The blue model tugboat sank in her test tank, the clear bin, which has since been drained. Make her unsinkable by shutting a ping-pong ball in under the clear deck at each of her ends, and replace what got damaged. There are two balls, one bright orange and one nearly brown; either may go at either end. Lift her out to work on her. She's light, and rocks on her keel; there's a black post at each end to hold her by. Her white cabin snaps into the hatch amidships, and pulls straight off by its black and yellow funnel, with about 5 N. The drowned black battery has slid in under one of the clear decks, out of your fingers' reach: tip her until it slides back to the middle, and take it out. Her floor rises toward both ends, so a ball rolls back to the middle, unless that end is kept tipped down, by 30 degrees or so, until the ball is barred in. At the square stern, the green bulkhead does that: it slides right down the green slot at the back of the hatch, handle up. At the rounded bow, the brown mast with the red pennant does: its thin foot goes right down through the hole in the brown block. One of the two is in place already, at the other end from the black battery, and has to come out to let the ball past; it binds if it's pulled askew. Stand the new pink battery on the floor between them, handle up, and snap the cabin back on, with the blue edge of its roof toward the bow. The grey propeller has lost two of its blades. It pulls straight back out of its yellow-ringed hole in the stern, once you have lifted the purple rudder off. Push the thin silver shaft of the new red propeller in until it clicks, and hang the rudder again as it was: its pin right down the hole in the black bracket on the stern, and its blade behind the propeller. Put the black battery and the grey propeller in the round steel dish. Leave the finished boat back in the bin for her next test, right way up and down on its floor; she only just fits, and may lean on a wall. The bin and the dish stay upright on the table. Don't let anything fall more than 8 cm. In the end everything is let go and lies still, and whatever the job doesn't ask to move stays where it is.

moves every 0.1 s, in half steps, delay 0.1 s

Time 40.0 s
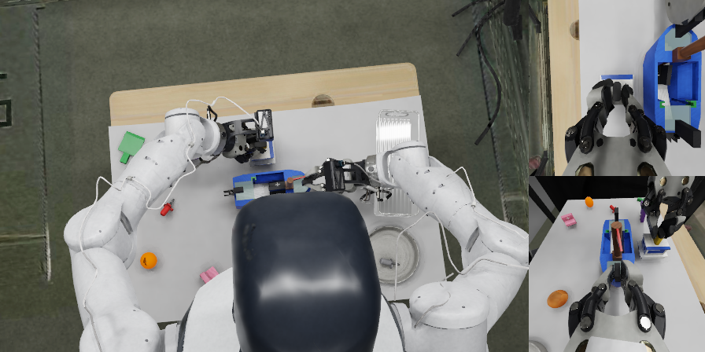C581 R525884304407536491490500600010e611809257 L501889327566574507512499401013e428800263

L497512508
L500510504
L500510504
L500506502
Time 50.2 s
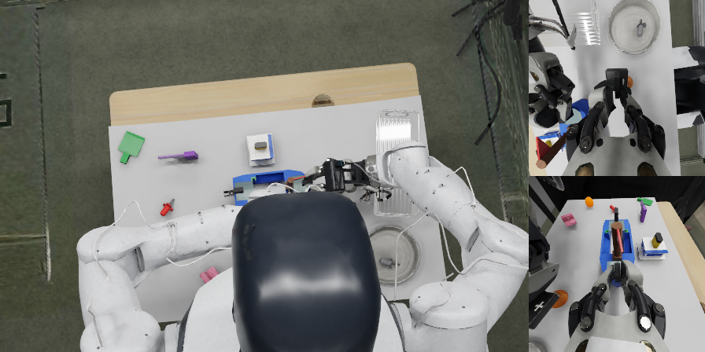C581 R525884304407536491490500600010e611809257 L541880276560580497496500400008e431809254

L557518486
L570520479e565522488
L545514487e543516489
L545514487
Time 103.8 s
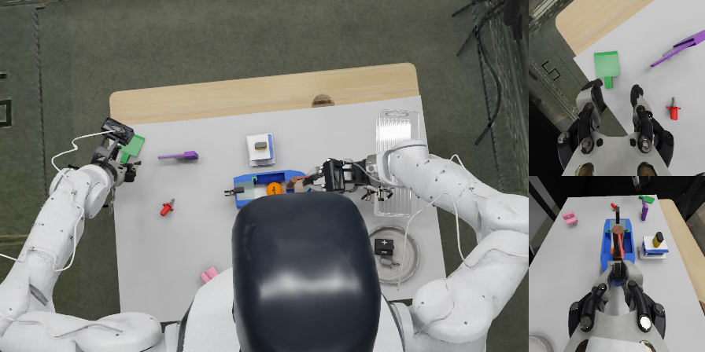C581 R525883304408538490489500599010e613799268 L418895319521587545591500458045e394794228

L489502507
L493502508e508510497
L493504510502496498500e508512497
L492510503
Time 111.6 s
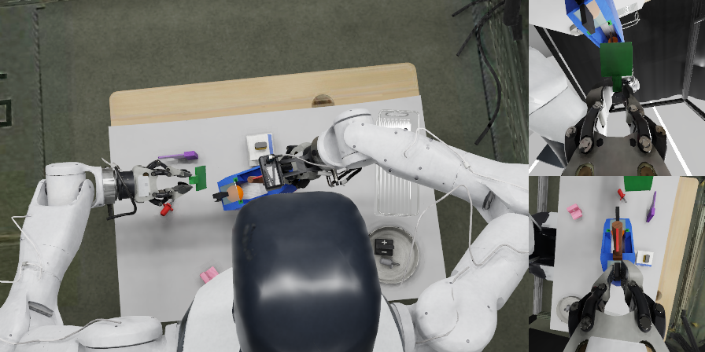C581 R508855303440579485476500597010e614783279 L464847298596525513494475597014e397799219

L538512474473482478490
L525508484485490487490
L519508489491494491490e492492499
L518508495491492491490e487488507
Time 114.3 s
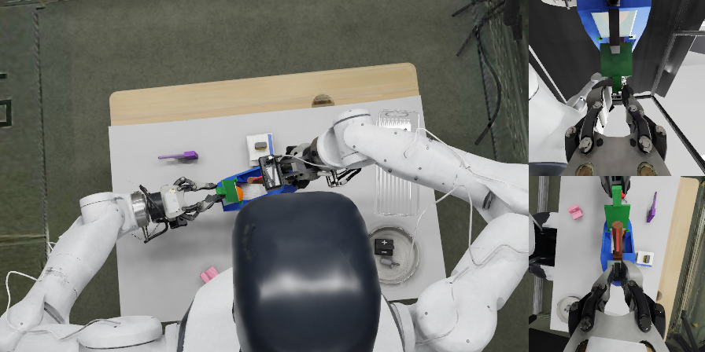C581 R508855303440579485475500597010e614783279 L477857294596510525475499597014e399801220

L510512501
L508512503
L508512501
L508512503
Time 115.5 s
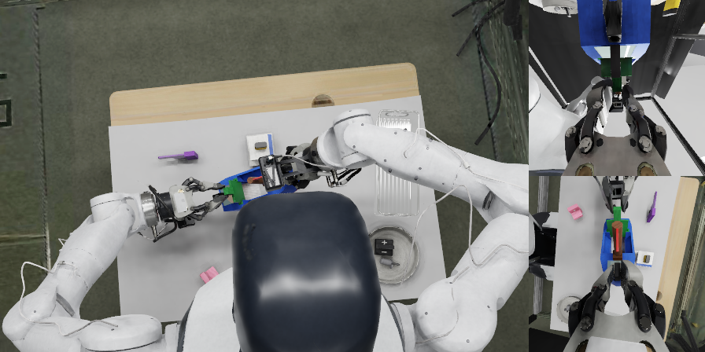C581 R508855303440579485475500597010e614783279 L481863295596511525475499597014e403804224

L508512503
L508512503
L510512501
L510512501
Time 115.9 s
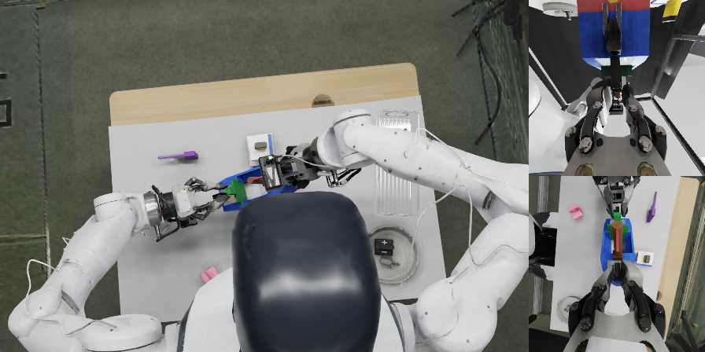C581 R508855303440579485475500597010e614783279 L482866295596511525475499597014e405806225

L510512501
L508512503
L508508501
L508508501
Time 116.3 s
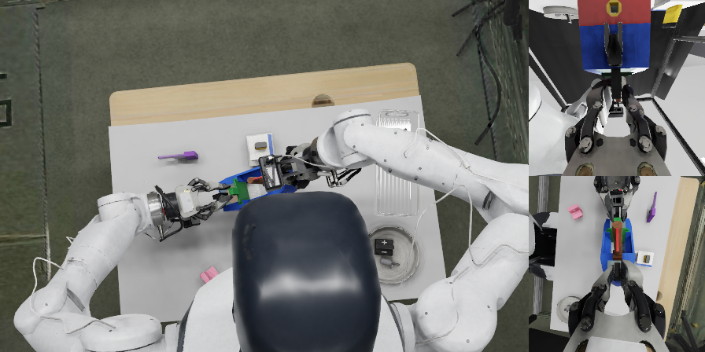C581 R508855303440579485475500597010e614783279 L483868296596510525475499597014e406807226

L508510501
L506506500
L504504500
L504502498
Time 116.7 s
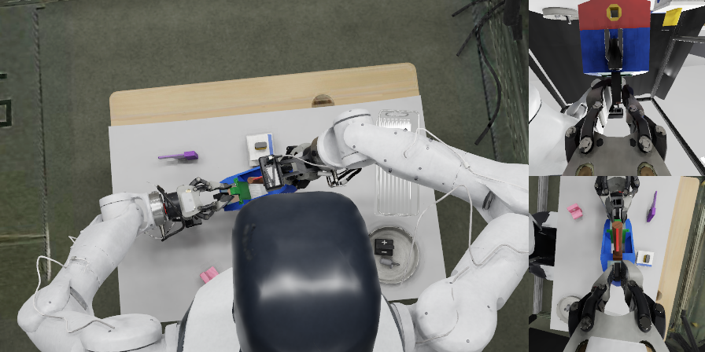C581 R509855303440579485475500597010e614783279 L484869296596510525475499597014e408808227

L504502498
L504502498
L504502498
L504502498
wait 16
L502502498500500498490
L502504498502500496490
L502504498
hold
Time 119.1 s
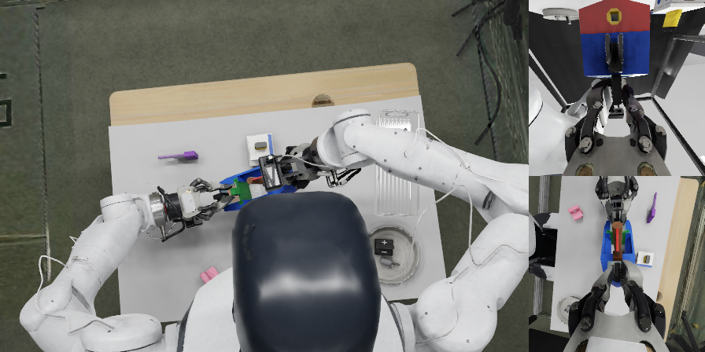C581 R508855303440578484475501597010e614783279 L484870296596509525475499597014e408808227

hold
hold
L500500500500500498520
L500498500500500498520
L500500502500500500516
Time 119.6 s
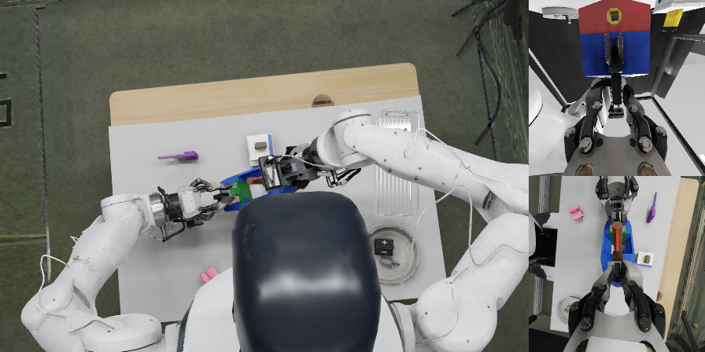C581 R508855303440578484475501597011e614783279 L485870296596508525475499597023e409808228

hold
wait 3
L498500498
L494498498
L476488494
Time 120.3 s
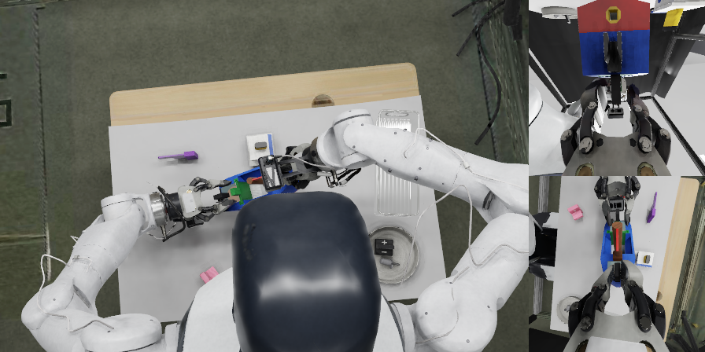C581 R508855303440579484475500597010e614783279 L484870296596508525475499597033e408808228

L461482489
L449478487502502502500
L449480485504504504500
L459492489513512509500
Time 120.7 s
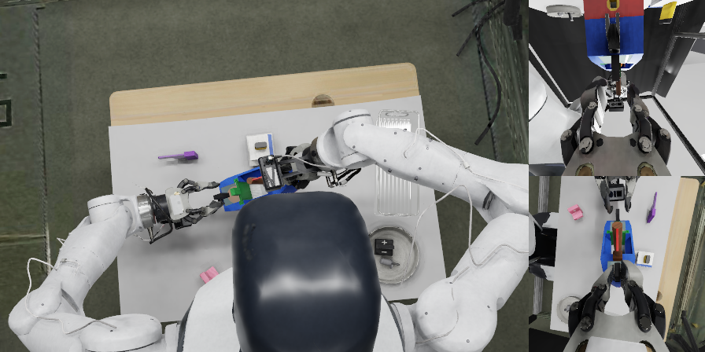C581 R508855303440579484475500597010e614783279 L477866294597509524476497597033e404805226

L471502490519520513500
R508510501498502504491 L476508498523522518500
R514518501497506510491 L478510499525522520500
R528536502495510520491 L480512499527522518500
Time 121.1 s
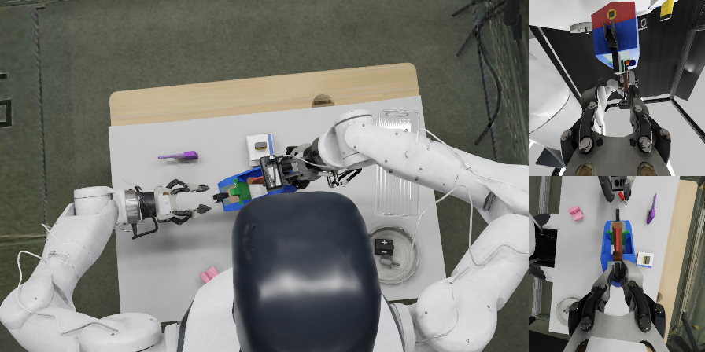C581 R509856303438577485476500597010e615784278 L471867292598517512491482598033e401801230

R536550500494514530491 L478512499527522518500
R548562499492516530491 L478512499525522520500
R548564497492516532491 L480510497525524520500
R542562501492512530491 L482510497525524518500
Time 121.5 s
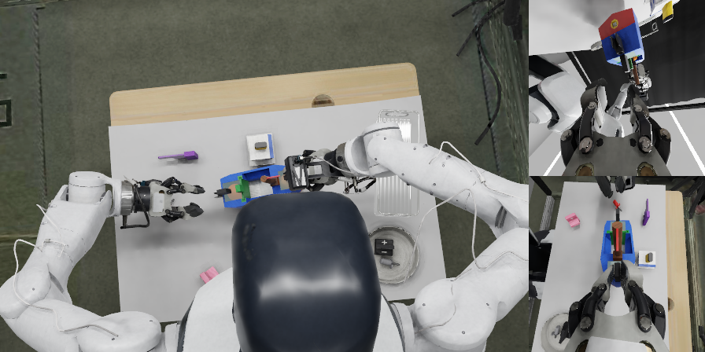C581 R515864304422561489484499599010e620788270 L467871291595530500511464592033e400798234

R540562501492510526491 L482510497527524518500
R532558498494506526491 L480510497527524518500
R526558496494502524491 L480510499525524518500
R522556499495500518491 L482512499525524518500
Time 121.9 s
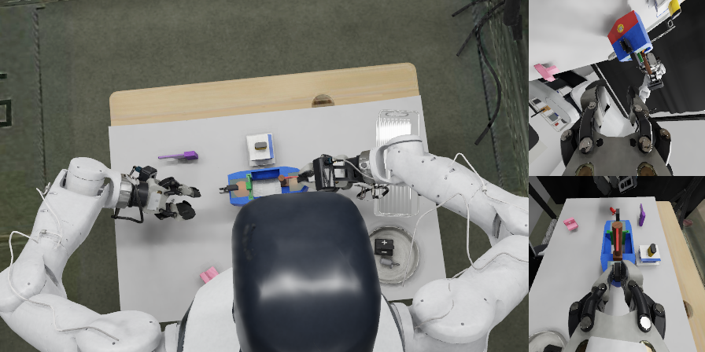C581 R522875304410543491490499599010e619795266 L463874290590543490533450580033e398795237

R518550499497500514491 L482512497527522518500
R510534499497502508491 L482512497525522518500
R504522498 L480512495525524520500
R500508498 L482510497527524518500
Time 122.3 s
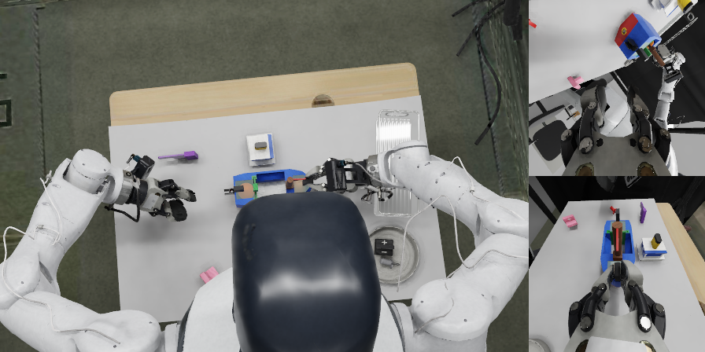C581 R525883304407535491490500600010e613800267 L459877289580558485553443563033e396792238

L482510495525524518500
L482512495525524518500
L484510497525524518500
L482510495525524518500
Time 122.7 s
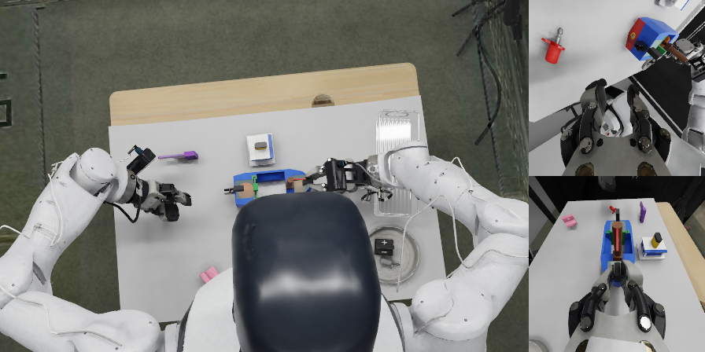C581 R526884304407535491491500600010e613801267 L455880289568571484570441541033e394788238

L482510495525524518500
L482512495525524518500
L484512495525524518500
L484510493525524518500
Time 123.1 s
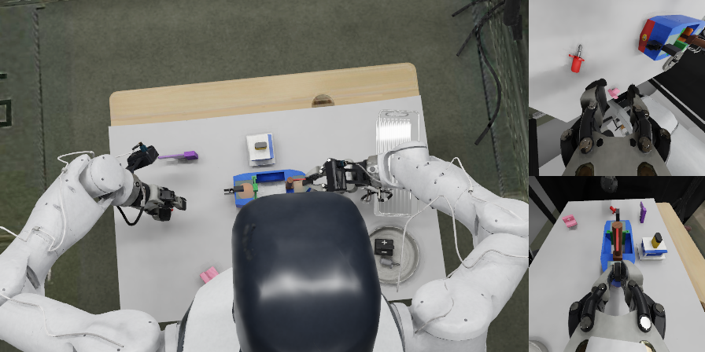C581 R525884304407535491490500600010e612801267 L451883288555583488583447516033e391785237

L484510493525524518500
L484510493525524518500
L484512493525524518500
L482512493525524518500
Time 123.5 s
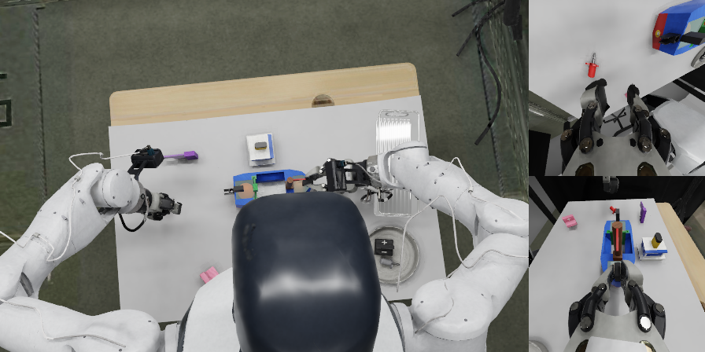C581 R525884304407535491490500600010e612801267 L447886288541591496591459492033e389782235

L482512493525522518500
L483512491523522518500
L485514487523524518500
L485514489523524518500
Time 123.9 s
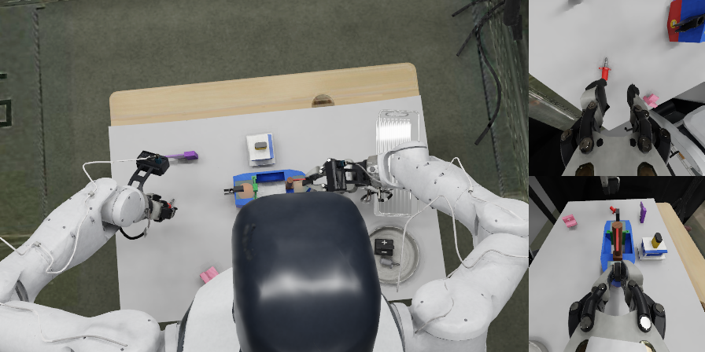C581 R525884304407535491490500600010e612801267 L443888288529595508592475469033e387780233

L485514487523522518500
L487516489519518515500
L491518489513514511500
L492516493509510509500
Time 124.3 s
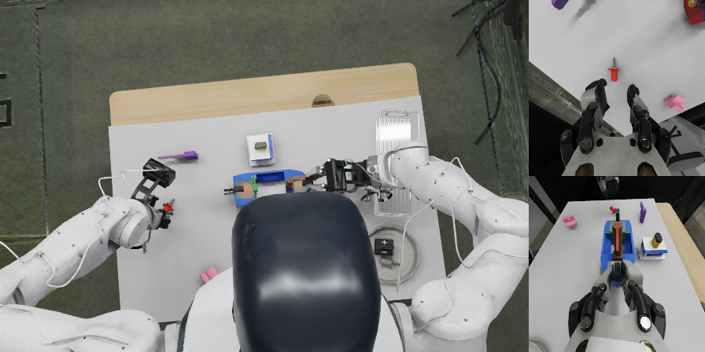C581 R525884304407535491490500600010e612801267 L440891287519596521588493452033e386779231

L496510494506506506500
L500510496
L502512498502502502500
L500516500504504502500e506514494
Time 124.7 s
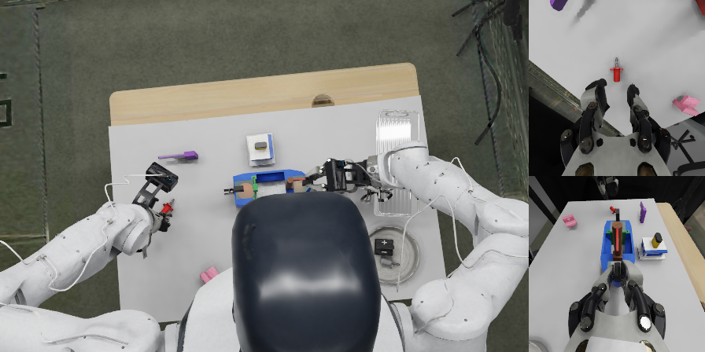C581 R525884304407535491490500600010e612801267 L439893287516596524586498449033e387780230

L500512498e505512492
L500506496
hold
hold
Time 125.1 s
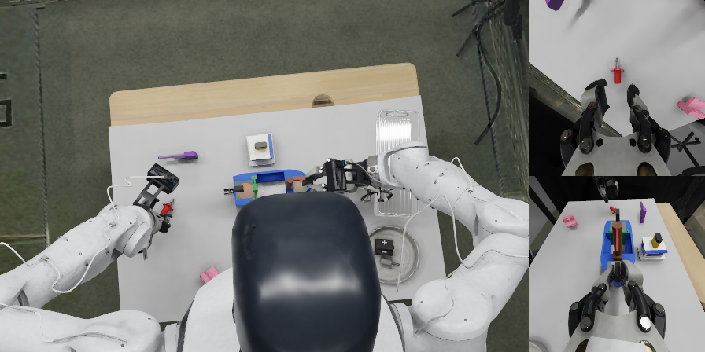C581 R525884304407535491490501600010e612801267 L439895287516595525585500447033e388782230

hold
L502514502
L504524504
L504526502
L502516500
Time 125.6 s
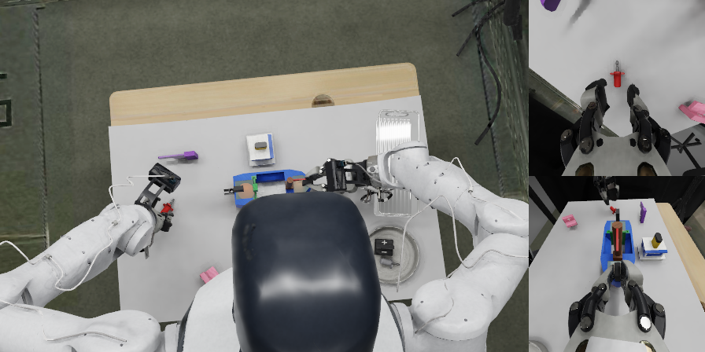C581 R525884304407535491490501600010e612801267 L440897288516595525585500447033e389784231

L500514500
L500514502500498498500
L502514500
L502514500
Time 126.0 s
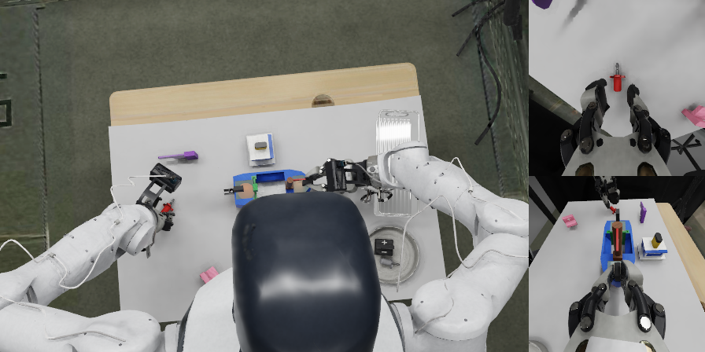C581 R525884304407535491490501600010e612801267 L440900288517595526585499448033e390786231

L502514502
L502514500
L500508498
L500504498
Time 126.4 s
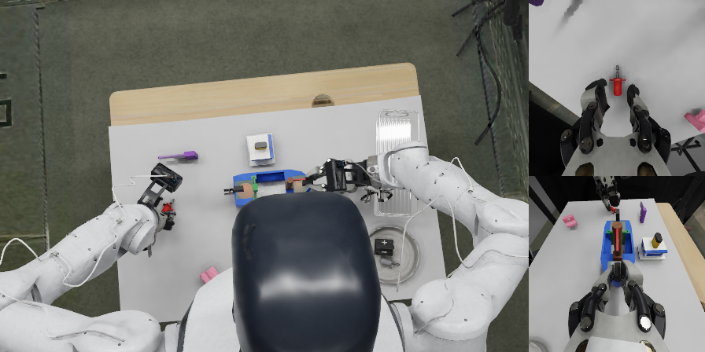C581 R525884304407535491490501600010e612801267 L440903289517595526586499448033e391787232

hold
hold
hold
hold
L500500498502500500467
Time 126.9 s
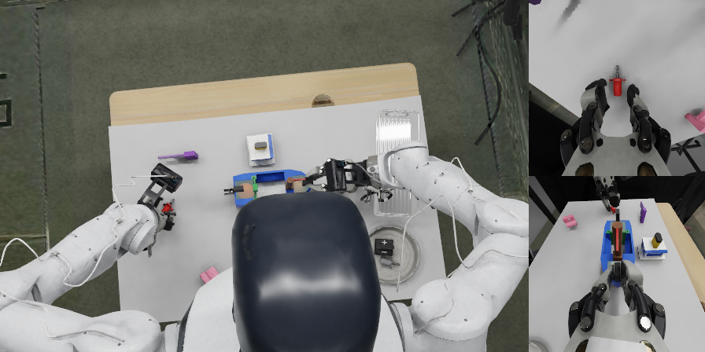C581 R525884304407535491490501600010e612801267 L440903289517595525586499448033e391788232

L500500498502500500467
L500500498500500500480
L498500500500500500488
L498500500500500500488
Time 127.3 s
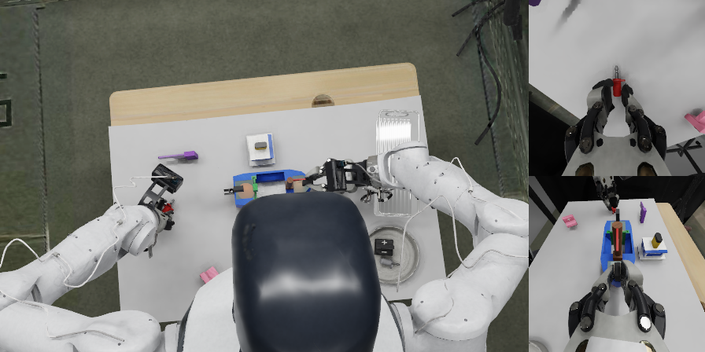C581 R525884304407534491490501600010e612801267 L441903289517595526585499448013e391787232

L498500500500500500488
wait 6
L500486500
L500472500
L508460505502506498490
L513456509504514494490
L525476514507524490490
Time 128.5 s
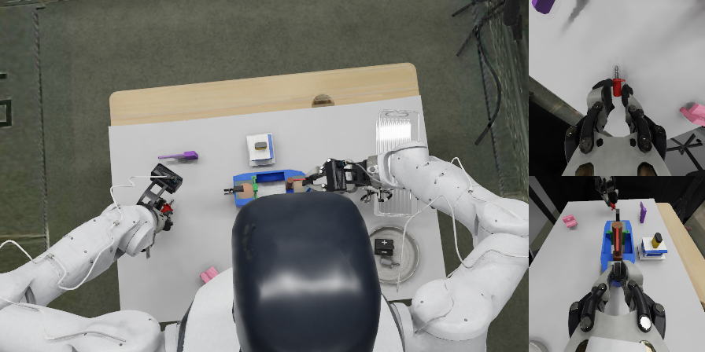C581 R525884304407534491490501600010e612801267 L441898288519595526583498445013e389785231

L531496516509530489490
L533508514509532489490
L533510514509532489490
L535510516509534489490
